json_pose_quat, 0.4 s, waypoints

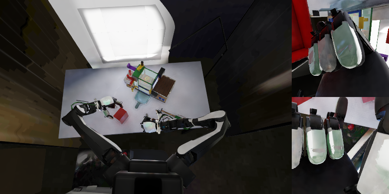R 241 -7 41, 6 2 -100, 30 -95 0, 49, tips 44 113 76, 49 38 82, 24 79 11, 36 79 -5, 51 78 -21. L 302 238 78, -54 -71 -45, 80 -61 0, 90, tips 15 -133 69, 17 -16 74, 16 -78 7, 32 -76 -5, 50 -74 -17. Camera 6 18 1191, 35 0 -94, 1 -100 1
{"right": {"position": [0.241, -0.007, 0.041], "rotation": [0.004, -0.988, -0.151, -0.031], "gripper": 0.049, "thumb": [0.044, 0.113, 0.076], "index": [0.049, 0.038, 0.082], "middle": [0.024, 0.079, 0.011], "ring": [0.036, 0.079, -0.005], "little": [0.051, 0.078, -0.021]}, "left": {"position": [0.302, 0.238, 0.078], "rotation": [0.233, 0.761, 0.379, -0.472], "gripper": 0.090, "thumb": [0.015, -0.133, 0.069], "index": [0.017, -0.016, 0.074], "middle": [0.016, -0.078, 0.007], "ring": [0.032, -0.076, -0.005], "little": [0.050, -0.074, -0.017]}}

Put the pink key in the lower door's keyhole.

{"right": {"position": [0.240, -0.008, 0.025], "rotation": [0.005, -0.988, -0.151, -0.031], "gripper": 0.045, "thumb": [0.043, 0.114, 0.076]}, "left": {"position": [0.287, 0.220, 0.068], "rotation": [0.234, 0.758, 0.377, -0.477], "gripper": 0.096, "thumb": [0.016, -0.132, 0.069], "index": [0.018, -0.018, 0.074]}}
